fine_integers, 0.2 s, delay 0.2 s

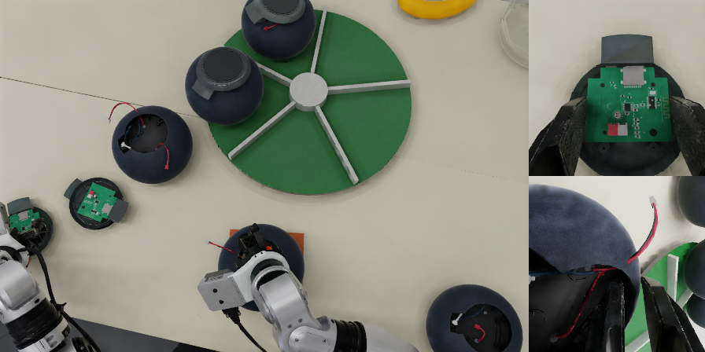R 280 34 101, 49 41 -77, 58 51 64, 11. L 238 417 27, 56 32 -76, 52 -86 2, 56. Camera 140 -23 842, 32 7 -95, 21 -98 0
27980,3385,10077,11183,24654,8750,1058,23774,41724,2690,-26945,-7561,-9961,5561

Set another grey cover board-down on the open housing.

28011,3530,12827,11188,24537,8996,0,23675,41875,5371,-26887,-7476,-9969,3975
